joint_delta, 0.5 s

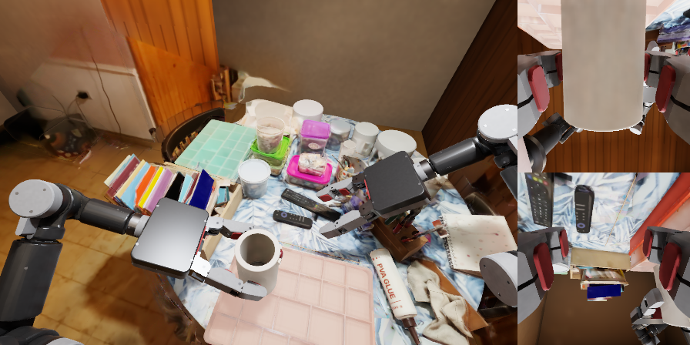R joints -46 81 -105 71 60 -93 -62, 493 -194 129, 8 70 -71, -99 13 2, 106. L joints -108 -103 101 -100 -63 99 -119, 315 -16 198, -16 -93 -34, 98 -18 3, 106. Torso joints 52. Base. Camera 77 -4 729, 70 -1 -71, -2 -100 -1

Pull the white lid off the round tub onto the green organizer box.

R500500500500500500500499 L448571425502408565483500 B500500500
